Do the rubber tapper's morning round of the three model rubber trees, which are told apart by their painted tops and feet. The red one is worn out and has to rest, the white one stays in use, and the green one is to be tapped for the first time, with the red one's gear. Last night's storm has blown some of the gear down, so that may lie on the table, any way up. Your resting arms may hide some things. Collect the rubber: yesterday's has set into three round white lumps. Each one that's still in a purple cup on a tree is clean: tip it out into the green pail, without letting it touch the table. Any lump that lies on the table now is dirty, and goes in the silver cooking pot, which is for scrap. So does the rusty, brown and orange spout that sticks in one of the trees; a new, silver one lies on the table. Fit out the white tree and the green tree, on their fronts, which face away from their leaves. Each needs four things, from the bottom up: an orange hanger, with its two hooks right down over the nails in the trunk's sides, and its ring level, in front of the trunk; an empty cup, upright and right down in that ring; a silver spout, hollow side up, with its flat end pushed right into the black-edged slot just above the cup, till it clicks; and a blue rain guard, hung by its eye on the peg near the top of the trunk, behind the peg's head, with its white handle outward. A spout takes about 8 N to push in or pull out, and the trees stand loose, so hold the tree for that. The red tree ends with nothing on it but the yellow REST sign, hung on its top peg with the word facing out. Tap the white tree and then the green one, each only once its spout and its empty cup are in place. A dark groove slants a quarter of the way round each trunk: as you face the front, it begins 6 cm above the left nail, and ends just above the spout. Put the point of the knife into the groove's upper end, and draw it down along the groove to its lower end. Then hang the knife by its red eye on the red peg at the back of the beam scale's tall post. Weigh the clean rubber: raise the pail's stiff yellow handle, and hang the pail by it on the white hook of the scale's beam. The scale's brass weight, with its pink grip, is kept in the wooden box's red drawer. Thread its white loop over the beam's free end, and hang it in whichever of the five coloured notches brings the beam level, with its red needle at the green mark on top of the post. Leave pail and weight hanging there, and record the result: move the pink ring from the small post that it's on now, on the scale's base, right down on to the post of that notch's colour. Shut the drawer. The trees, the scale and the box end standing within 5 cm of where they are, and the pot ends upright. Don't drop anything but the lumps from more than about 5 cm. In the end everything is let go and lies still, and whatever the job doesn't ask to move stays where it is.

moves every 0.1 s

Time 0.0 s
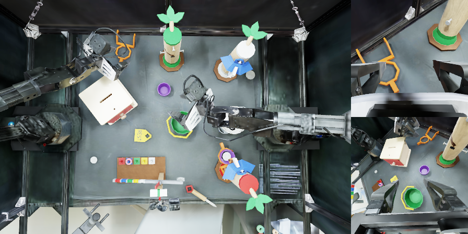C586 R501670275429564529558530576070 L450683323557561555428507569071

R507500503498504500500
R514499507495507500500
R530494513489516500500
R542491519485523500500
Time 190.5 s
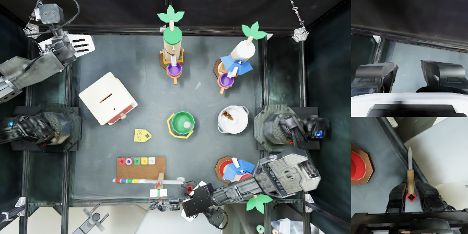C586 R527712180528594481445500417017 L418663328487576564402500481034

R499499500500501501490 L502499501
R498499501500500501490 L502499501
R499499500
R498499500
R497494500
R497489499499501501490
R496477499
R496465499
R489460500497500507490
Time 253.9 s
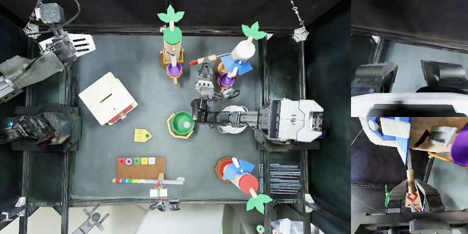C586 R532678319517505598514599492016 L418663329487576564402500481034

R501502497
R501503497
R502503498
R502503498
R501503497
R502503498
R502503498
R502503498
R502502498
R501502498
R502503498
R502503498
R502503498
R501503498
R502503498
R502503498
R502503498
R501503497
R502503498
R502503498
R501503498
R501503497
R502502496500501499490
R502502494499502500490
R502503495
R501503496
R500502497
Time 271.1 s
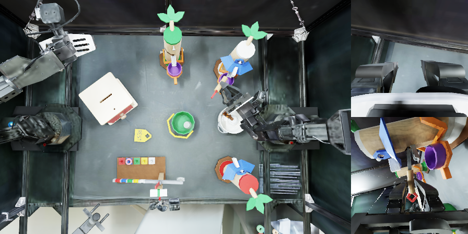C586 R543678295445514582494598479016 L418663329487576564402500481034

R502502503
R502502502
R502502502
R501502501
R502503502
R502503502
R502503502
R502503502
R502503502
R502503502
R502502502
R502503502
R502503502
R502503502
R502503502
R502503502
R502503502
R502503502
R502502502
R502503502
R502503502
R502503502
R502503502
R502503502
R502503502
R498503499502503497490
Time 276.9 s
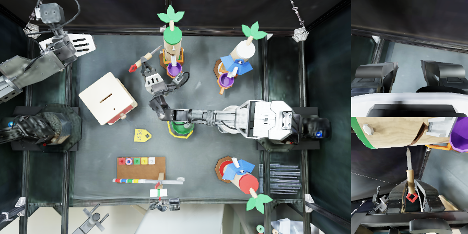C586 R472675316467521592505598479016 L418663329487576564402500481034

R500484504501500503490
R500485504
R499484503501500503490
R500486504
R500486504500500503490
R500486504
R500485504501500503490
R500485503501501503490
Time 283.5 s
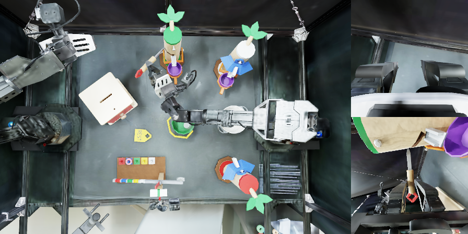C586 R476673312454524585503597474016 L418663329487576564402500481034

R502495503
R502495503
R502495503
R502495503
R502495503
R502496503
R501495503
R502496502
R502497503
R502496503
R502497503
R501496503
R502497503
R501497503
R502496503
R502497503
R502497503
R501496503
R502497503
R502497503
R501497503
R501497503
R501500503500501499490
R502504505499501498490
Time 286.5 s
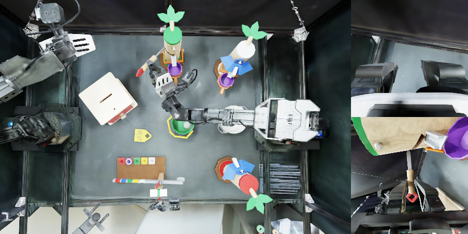C586 R477673312454525585504596474016 L418663329487576564402500481034

hold
hold
R498500499
R496499497500499501490
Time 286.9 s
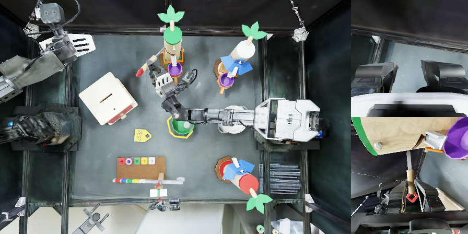C586 R477673312454526585504596473016 L418663329487576564402500481034

R497501495501499501490
R498505494
R500501493501498501490
R502499494501497501490
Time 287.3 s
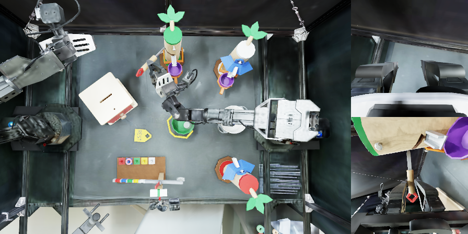C586 R477673312454524585503596474016 L418663329487576564402500481034

R504499495500496501490
R504499494499495502490
R504500494499495501490
R504500494499495501490
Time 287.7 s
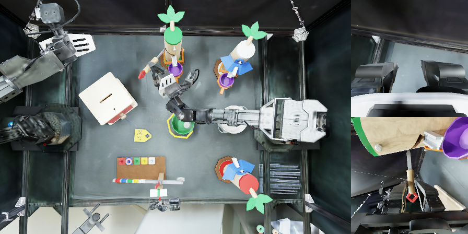C586 R478673310449525582502596473016 L418663329487576564402500481034

R504501495499495501490
R505501494499495501490
R504502495499496500490
R503503494500496500490
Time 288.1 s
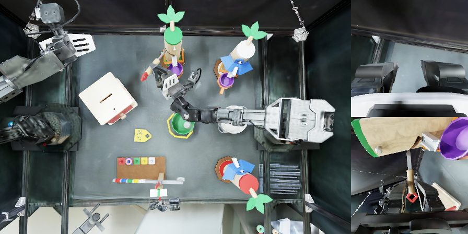C586 R480673309445526579503596471016 L418663329487576564402500481034

R502503496500497500490
R501502496
R500502498
R500502498
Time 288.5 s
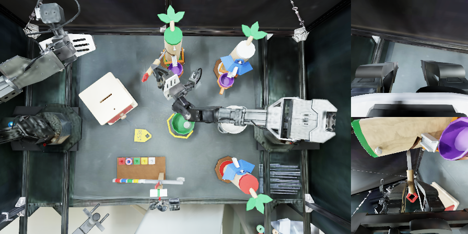C586 R480673309443525578503596471016 L418663329487576564402500481034

R500502499
R500502499
R500502498
R500502498
R500502498
R500502498
R500502498
R500502498
R500502498
R500503498
R500502498
R500501498
R500502498
R499502498
hold
R500501498
R500502498
R500501498
R499502498
R500502498
hold
R500502494499498500490
R501504490499496499490
R504504492499495500490
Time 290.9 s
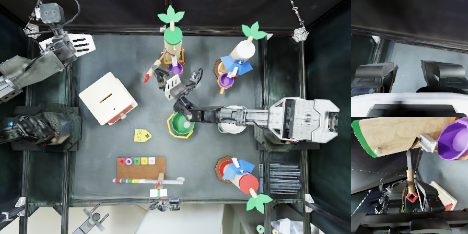C586 R481674308442526577504596471016 L418663329487576564402500481034

R505504493499494500490
R506502495499494500490
R506503496498494500490
R506503494498494501490
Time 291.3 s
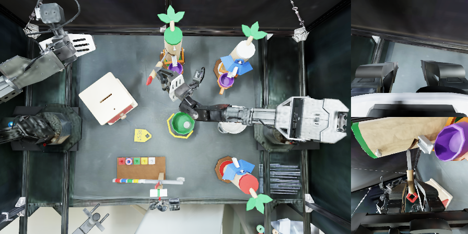C586 R483674306436527572505595469016 L418663329487576564402500481034

R507503495498494501490
R508505496498494500490
R508505496498494500490
R506504496499495500490
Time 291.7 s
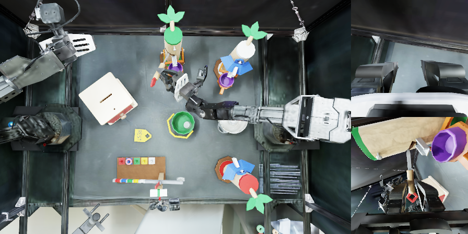C586 R486674305431527567505594467016 L418663329487576564402500481034

R505503496499495500490
R503503497499497499490
R502503499
R501503499
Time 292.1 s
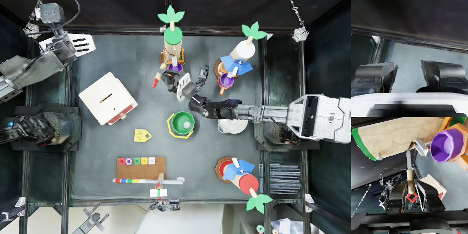C586 R487674304429528565506594466016 L418663329487576564402500481034

R500503499
R501504500
R500503500
R500503499
R500503499
R500503500
R500503500
R500503500
R500503499
R501503500
R500503500
R500503500
R500503500
R501504499
R500503499
R500503499
R500503500
R500503500
R500503499
R500503500
R500503499
R500503500
R502504498500498499490
R504504498500497500490
R505505498500496500490
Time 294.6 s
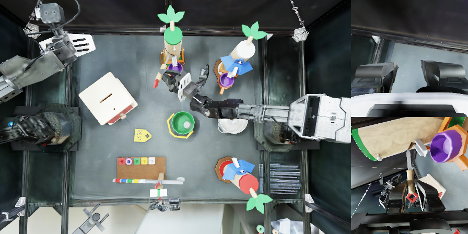C586 R488674304428528563506594466016 L418663329487576564402500481034

R506504497499496500490
R506504497498496500490
R507504498498495500490
R506504498499495500490
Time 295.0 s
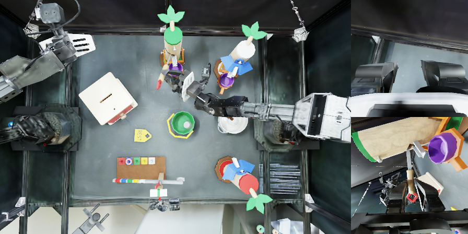C586 R490674303424528559507593465016 L418663329487576564402500481034

R506505498499495499490
R506505498498496499490
R506505499498496499490
R506506499498496499490
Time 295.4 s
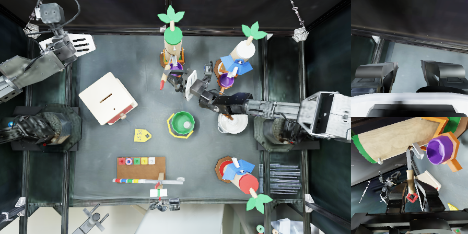C586 R492674303421529554509593463016 L418663329487576564402500481034

R506506499498496500490
R506504500499497500490
R505504499499497499490
R503504500
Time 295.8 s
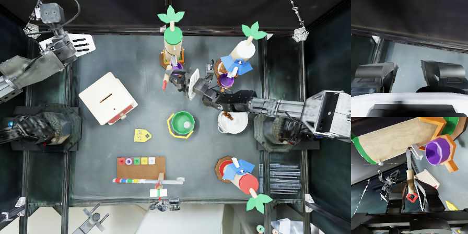C586 R493674303419529551510592462016 L418663329487576564402500481034

R502504500
R501504500
R501503500
R501504501
R501503501
R501504500
R501503500
R501504501
R500504500
R501504500
R501504500
R500503501
R501503501
R501503501
R501504500
R501504500
R500503501
R500503501
R500503501
R500503501
R501503500
R500503500
R500503501
R500503501
R499502494
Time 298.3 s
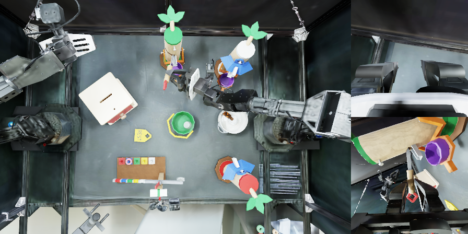C586 R494674303419530551510592462016 L418663329487576564402500481034

R498502488500501501490
R497501478
R496499471
R492494467497500502490
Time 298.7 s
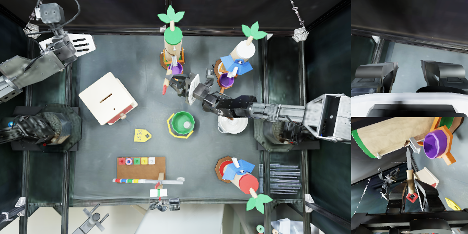C586 R493673297419529552508592462016 L418663329487576564402500481034

R489490466494502505490
R482481455485504511490
R477473443479506515490
R474465430473506518490
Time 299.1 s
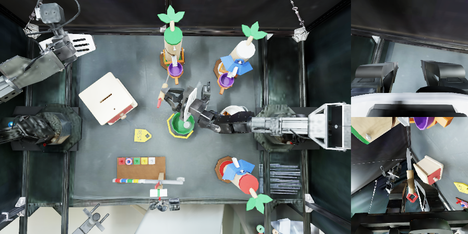C586 R488666281419528552494583444016 L418663329487576564402500481034

R472460423469506519490
R473461421467507518490
R475464420466507516490
R478465419466507514490
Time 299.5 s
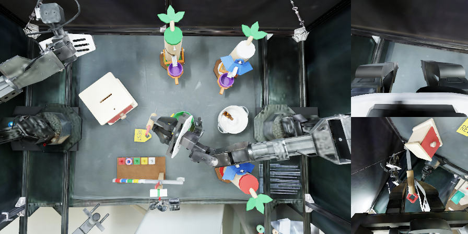C586 R479651255417530547472551419017 L418663329487576564402500481034

R479469416466506512490
R481472413466506511490
R483478411466505510490
R486487408467506508490
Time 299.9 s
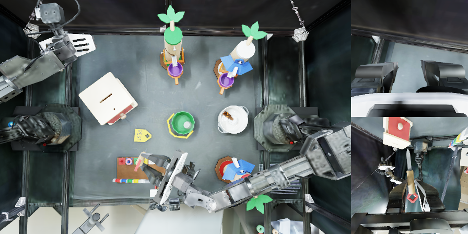C586 R474640227416537541460510409017 L418663329487576564402500481034

R488495408469507507490
R494510410471509505490
R499521413471510504490
R509537424474513501490
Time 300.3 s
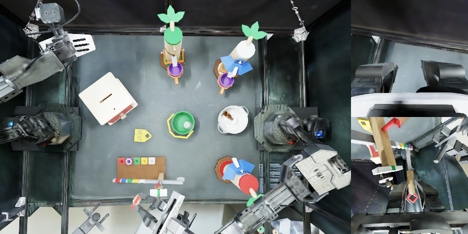C586 R472644199419545537449476418017 L418663329487576564402500481034

R517549434476516499490
R523559449479519496490
R527562459481520495490
R518541475488513496490
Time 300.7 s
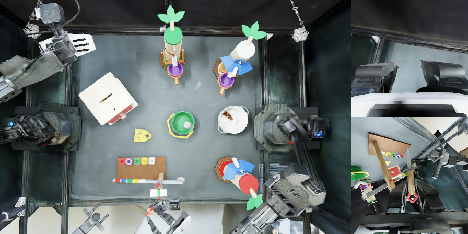C586 R479663184431558542430461440017 L418663329487576564402500481034

R508517486494505499490
R502504491
R500501493
R500500493
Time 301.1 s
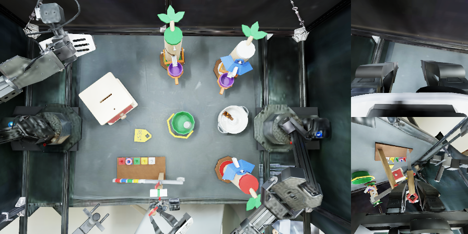C586 R481666183432560543428460442017 L418663329487576564402500481034

R500500493
R500499493
R500500493
R500501493
R500500493
R499499494
R500500493
R500501493
R500501493
R500499493
R500501493
R500501493
R500501493
R500501493
R500500493
R500500494
R500500493
R500500493
R500500493
R500500493
R502503492500499497490
R504506491501498494490
R510517494497503489490
R513524496492509486490
